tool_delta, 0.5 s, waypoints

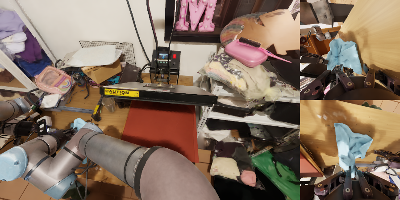R -392 599 307, -4 72 69, -100 -8 3, 13. L -538 691 348, 92 39 5, -38 86 35, 74. Camera 752, -4 78 62, 100 5 0

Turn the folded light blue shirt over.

R497502495497498500487 L495502506501501499501
